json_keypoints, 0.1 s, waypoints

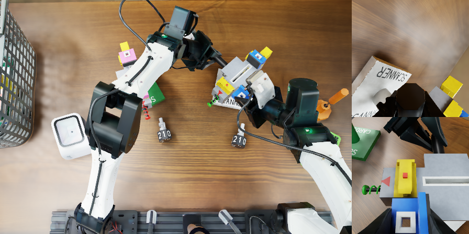R 331 -144 149, 61 55 -57, 67 -74 1, 34. L 483 -79 96, 20 -72 -67, 48 -52 71, 20. Camera 30 32 906, 30 1 -95, 0 -100 -1
{"right": {"points": [257.9, -209.9, 217.3, 313.0, -124.2, 148.5, 349.2, -164.0, 149.0]}, "left": {"points": [458.8, 6.7, 176.5, 492.7, -89.8, 110.6, 473.5, -68.9, 82.3]}}

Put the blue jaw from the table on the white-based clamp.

{"right": {"points": [259.9, -205.7, 219.8, 319.7, -124.9, 151.4, 346.4, -153.9, 151.9]}, "left": {"points": [458.3, 7.5, 176.5, 490.7, -87.5, 108.6, 474.4, -69.6, 84.4]}}
